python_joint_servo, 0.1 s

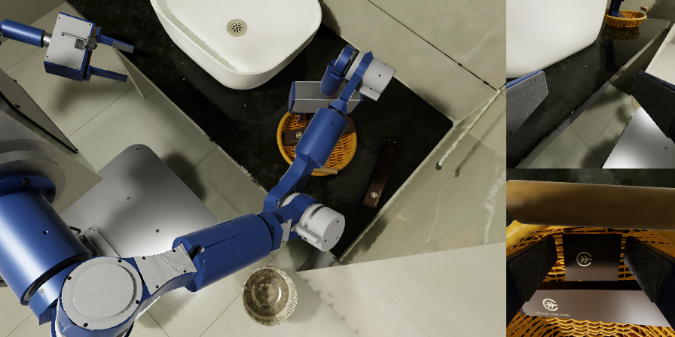R joints -37 75 62 -55 36 95 -30, 625 -281 27, 10 9 -99, 70 -72 0, 67. L joints -50 -52 134 -146 19 29 -15, 362 173 82, 61 -68 -42, -74 -67 0, 86. Torso joints 489. Base. Camera 216 -459 820, 23 23 -95, 71 -71 0
right.servo_j([-0.639, 1.309, 1.080, -0.968, 0.621, 1.650, -0.527])
right.gripper.move(0.067)
left.servo_j([-0.874, -0.900, 2.339, -2.550, 0.336, 0.501, -0.260])
left.gripper.move(0.086)
torso.move(0.489)
base.move(0.000, 0.000, 0.000)

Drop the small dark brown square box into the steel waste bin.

right.gripper.move(0.027)
